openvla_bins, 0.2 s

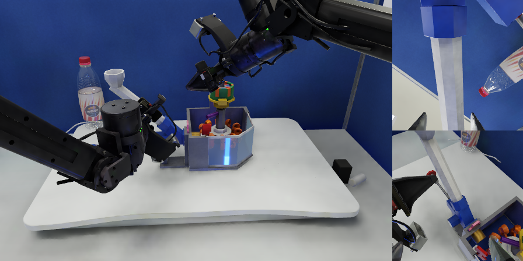R 10 -102 623, -69 30 66, 54 -40 74, 72. L -129 -44 694, -5 -46 89, -71 64 29, 39. Camera 465, 0 -88 -48

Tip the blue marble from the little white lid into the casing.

128 128 128 128 128 128 214 108 122 118 124 134 100 113
